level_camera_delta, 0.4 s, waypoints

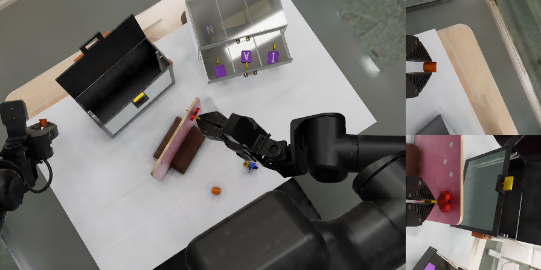R 3 1228 232, -66 65 39, 51 0 86, 4. L -385 1257 220, -12 90 42, 99 6 14, 16. Camera 1338, 0 99 16, 100 0 0

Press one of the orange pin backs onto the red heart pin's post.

R500500500500500500496 L544484468513549515484
